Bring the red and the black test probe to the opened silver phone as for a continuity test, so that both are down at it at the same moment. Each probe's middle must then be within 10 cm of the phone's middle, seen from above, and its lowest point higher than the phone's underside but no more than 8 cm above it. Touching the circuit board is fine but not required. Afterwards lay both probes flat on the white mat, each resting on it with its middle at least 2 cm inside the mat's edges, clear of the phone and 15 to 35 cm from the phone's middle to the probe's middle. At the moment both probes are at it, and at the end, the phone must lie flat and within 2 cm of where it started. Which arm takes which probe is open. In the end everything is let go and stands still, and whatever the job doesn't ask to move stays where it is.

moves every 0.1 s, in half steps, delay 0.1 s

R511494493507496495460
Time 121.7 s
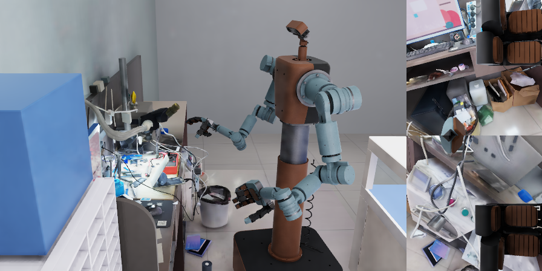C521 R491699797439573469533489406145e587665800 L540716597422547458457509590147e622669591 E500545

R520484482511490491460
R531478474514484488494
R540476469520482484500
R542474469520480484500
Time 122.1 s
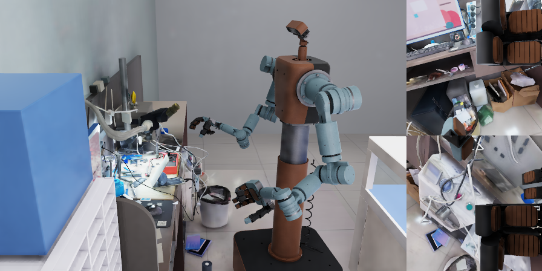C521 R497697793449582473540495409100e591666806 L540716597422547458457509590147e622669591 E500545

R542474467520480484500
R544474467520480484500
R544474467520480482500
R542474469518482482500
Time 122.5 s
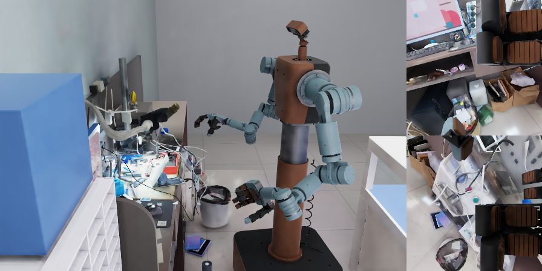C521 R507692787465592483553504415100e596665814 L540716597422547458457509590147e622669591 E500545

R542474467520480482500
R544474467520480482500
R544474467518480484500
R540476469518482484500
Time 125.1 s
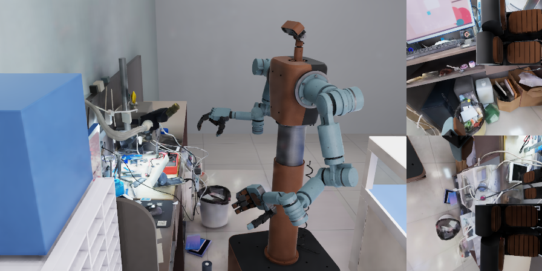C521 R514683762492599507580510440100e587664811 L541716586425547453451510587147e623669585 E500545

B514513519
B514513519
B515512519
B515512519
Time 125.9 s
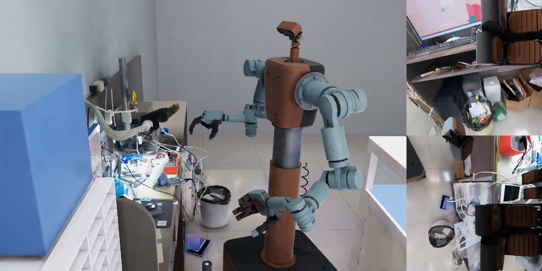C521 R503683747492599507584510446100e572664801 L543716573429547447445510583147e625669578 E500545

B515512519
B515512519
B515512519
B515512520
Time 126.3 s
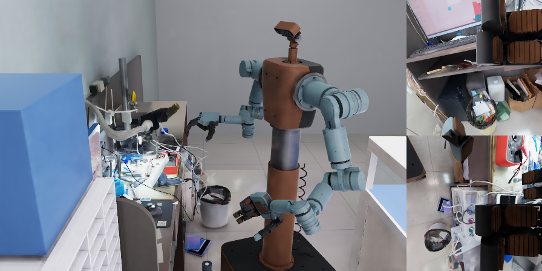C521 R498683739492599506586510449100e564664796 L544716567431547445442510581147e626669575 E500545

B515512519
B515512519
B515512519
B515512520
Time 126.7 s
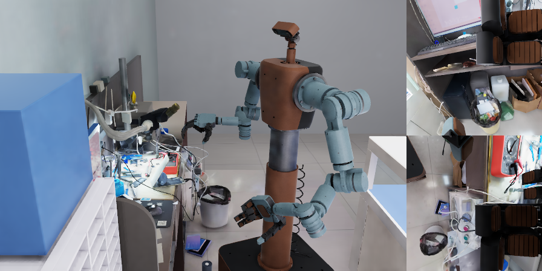C521 R493683731491599506587510453100e557664791 L545716561433547442439510579147e627669572 E500545

B515512520
B515512520
B515512519
B515512519
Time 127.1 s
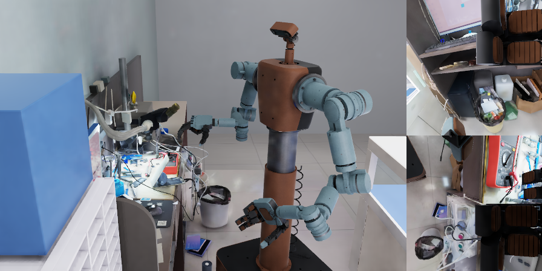C521 R488683723491599506589510456100e551664785 L547716555435547440436510576147e629669569 E500545

B515512519
B515512519
B515512520
B515512520
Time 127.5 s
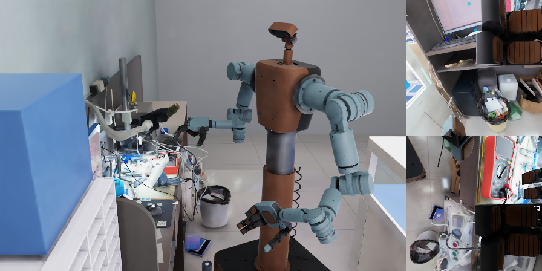C521 R484683714491599505591510459100e544664779 L549716549437547437433510574147e630669566 E500545

B515512519
B515512519
B515511519
B511508514
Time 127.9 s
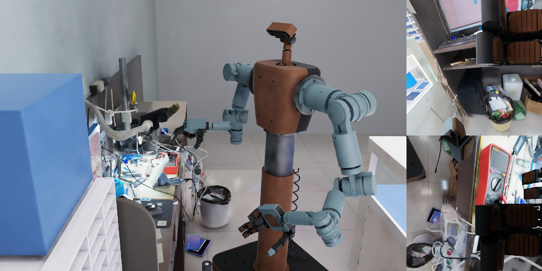C521 R480683706491599505592510463100e538664773 L551716543440547435431510571147e631669563 E500545

B507505509
hold
hold
hold
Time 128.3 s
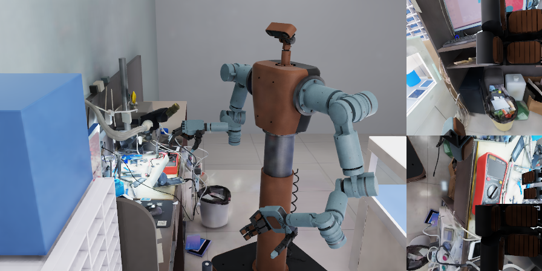C521 R478683702491599505593510465100e534664770 L553716540441547434429510570147e632669562 E500545

hold
hold
R480508494500502500460
R460516486500502500460
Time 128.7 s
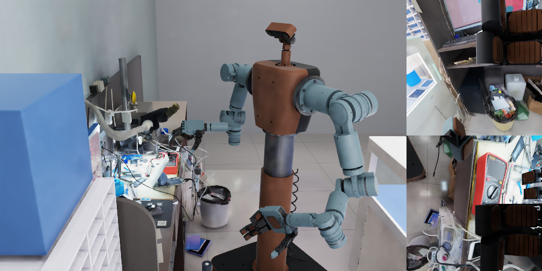C521 R477683701491599505593510464082e533664769 L553716540441547434429510570147e632669562 E500545

R437522479500502500494
R420526472
R414528471502504501500
R414528471
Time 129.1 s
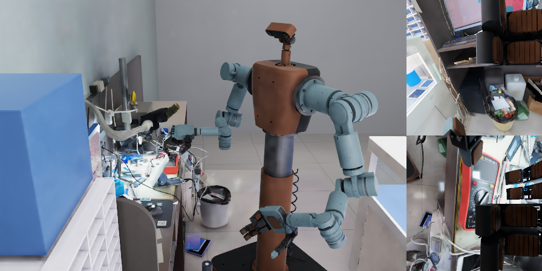C521 R463689696491599505592510463056e527663764 L553716540441547434429510570147e632669562 E500545

R426522473501504503500
R434522480
R450516483
R463510490
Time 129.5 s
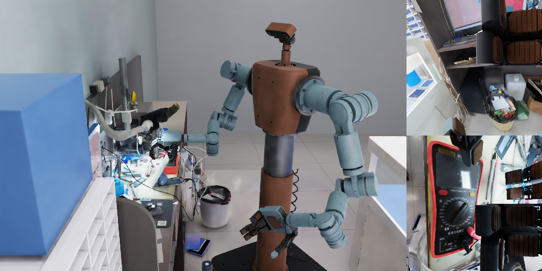C521 R448694691490599505592512461056e520662756 L553716540441547434429510570147e632669562 E500545

R481506493
R496500498
hold
hold
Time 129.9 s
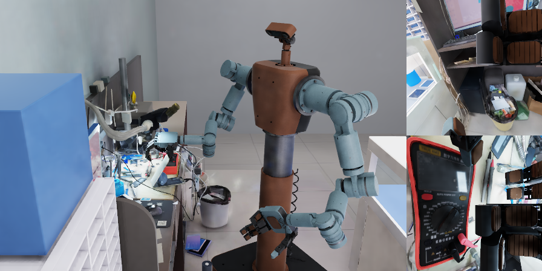C521 R444695690490599506591512461056e518661754 L553716540441547434429510570147e632669562 E500545

hold
R478506495500502500493
R454510490500504500493
R444520487501504503500
R444528487501504503500
R469538495
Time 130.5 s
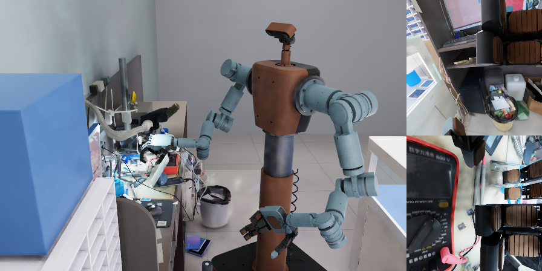C521 R434699688489599505590512459048e515660749 L553716540441547434429510570147e632669562 E500545

R495544502
R501546503
R503540504
R501530503
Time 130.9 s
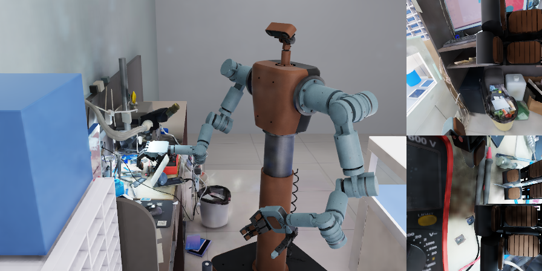C521 R432708687489599505590512458048e515660743 L553716540441547434429510570147e633669562 E500545

R502522501
R502512501
hold
hold
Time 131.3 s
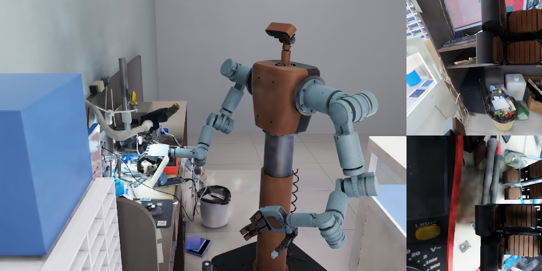C521 R432711687488599505590513458047e516660741 L553716540441547434429510570147e633669562 E500545

hold
R496502498500500500486
R494504499498500499486
R494504499
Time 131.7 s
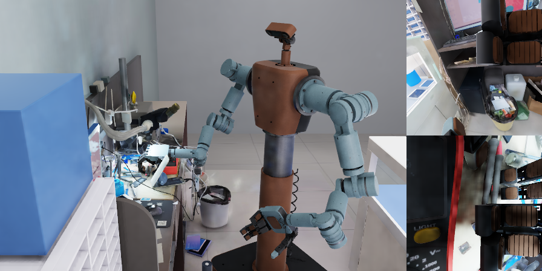C521 R432712687489599505590513458035e516660741 L553716540441547434429510570147e633669562 E500545

R494504499
R496502500
hold
hold
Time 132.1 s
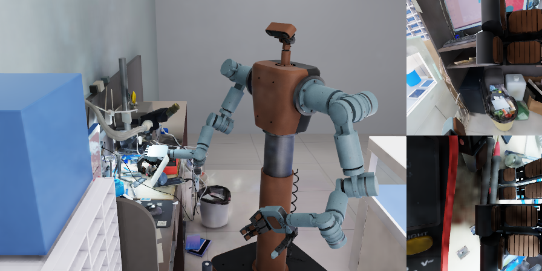C521 R431712686489599504590512458032e516660740 L553716540441547434429510570147e633669562 E500545

hold
R500500500501498498488
R500500500501498498488
hold
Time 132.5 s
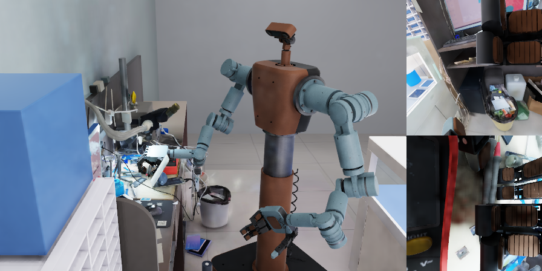C521 R431712686489599505591512459026e515660740 L553716540441547434429510570147e633669562 E500545

hold
hold
hold
R500482500
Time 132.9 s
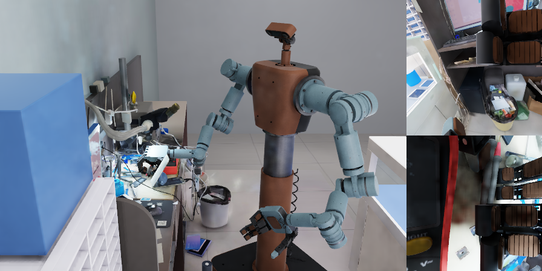C521 R431712686490599505591512459025e515660741 L553716540441547434429510570147e633669562 E500545

R500462500
R501446507
R502436514
R524440519
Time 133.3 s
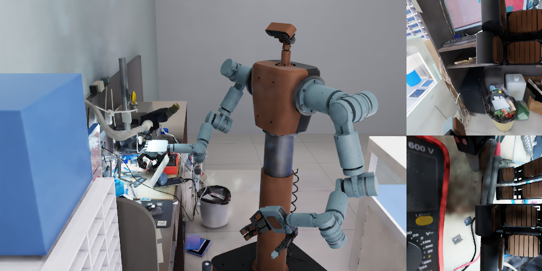C521 R431704687490599506591511460025e514660746 L553716540441547434429510570147e633669562 E500545

R543448526501498503500
R566474521504494502500
R579498514503494499500
R585504510504494500500
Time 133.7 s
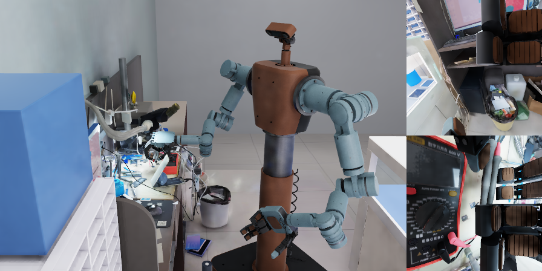C521 R442695691489599507592513462025e517661756 L553716540441547434429510570147e633669562 E500545

R587504507504492502500
R575506478504494500500
R559510452507498499500
R539506441
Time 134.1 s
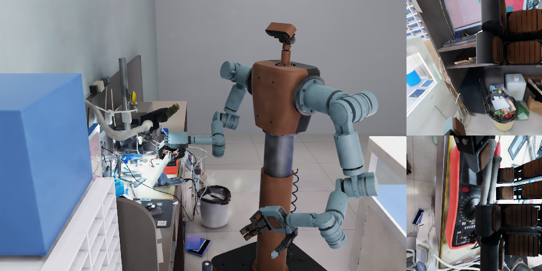C521 R459697691488599511593515466025e524664757 L553716540441547434429510570147e632669562 E500545

R522506439502498501500
R513502453
R508502471502500501500
R504500484
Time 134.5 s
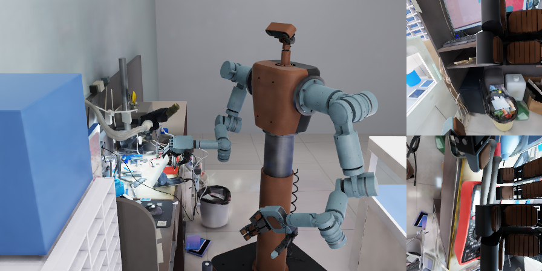C521 R464698680487598513593517467025e527665747 L553716540441547434429510570147e632669562 E500545

R501498494
hold
hold
R494498521
R489496544
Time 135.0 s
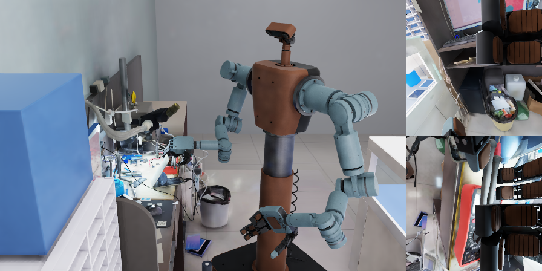C521 R464697678487598513593516467025e527665746 L553716540441547434429510570147e632669562 E500545

R477494562496500498500
R469492574494498499500
R447494556496492495500
R429496533498486490500
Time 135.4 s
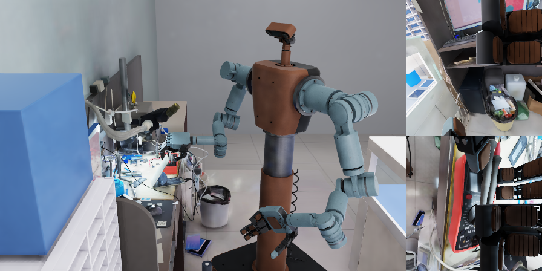C521 R458696691489599510594514468025e523663759 L553716540441547434429510570147e632669562 E500545

R418492514499484488500
R414492501499482488500
R417496496497482489500
R419502496499482488500
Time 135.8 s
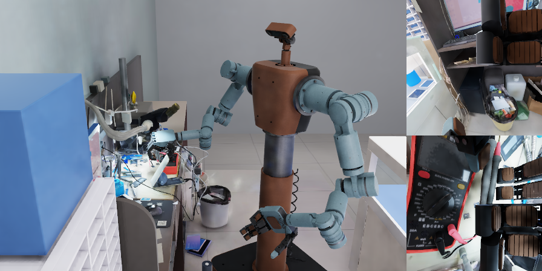C521 R442696692497600506598504481025e514657769 L553716540441547434429510570147e632669562 E500545

R438522498502488492500
R463542497499494497500
R481552497
R492552498
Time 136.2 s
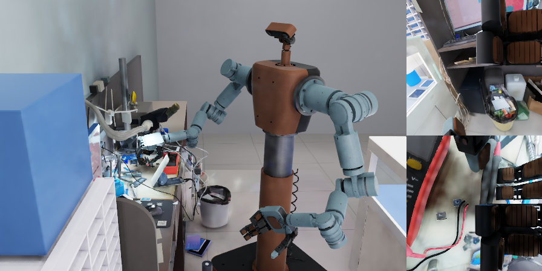C521 R430702692502600505599499489025e507653769 L553716540441547434429510570147e632669562 E500545

R496542498
R501530498
R500522500
R500518500
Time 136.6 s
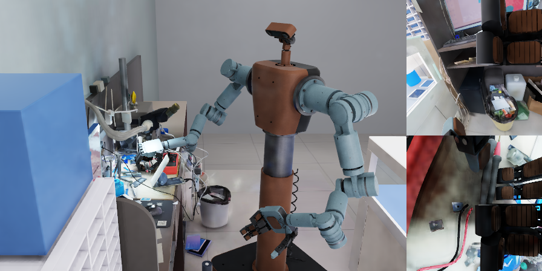C521 R429711692501600506599499489025e507654766 L553716540441547434429510570147e632669562 E500545

R500510500
hold
hold
hold
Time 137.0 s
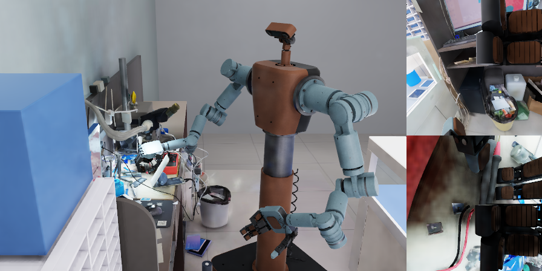C521 R429712692501600506599499489024e507654765 L553716540441547434429510570147e632669562 E500545

R500496500500500500514
R500492500500500500514
R500480500500500500505
R500468500
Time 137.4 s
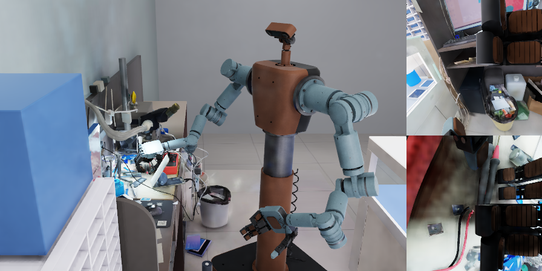C521 R429711691501600506599500490032e507654765 L553716540441547434429510570147e632669562 E500545

R505450503
R512436504
R528444519
R543456535
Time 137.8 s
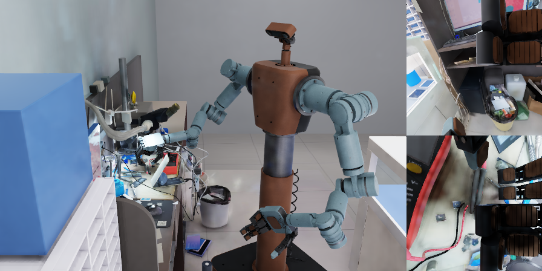C521 R432700691501600506600500490032e508653770 L553716540441547434429510570147e632669562 E500545

R538470535
R529480526
R515492515
R503500504
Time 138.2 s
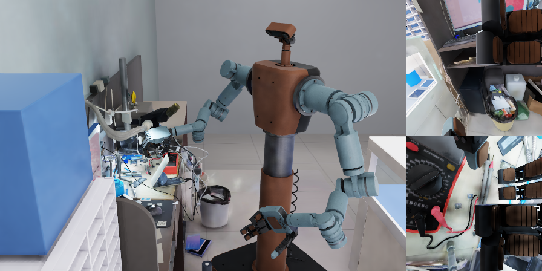C521 R439694697501600506600499490032e511651778 L553716540441547434429510570147e633669562 E500545

hold
hold
hold
hold
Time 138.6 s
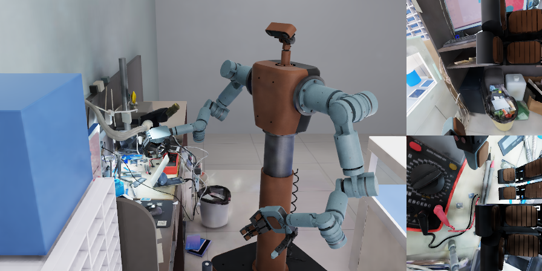C521 R439693698501600506600499490033e511651779 L553716540441547434429510570147e632669562 E500545

hold
hold
hold
hold
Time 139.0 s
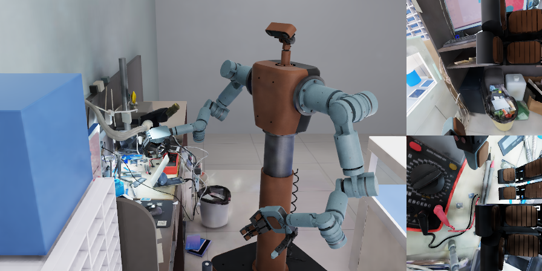C521 R439693698501600506600499490033e511651779 L553716540441547434429510570147e632669562 E500545

hold
hold
hold
hold
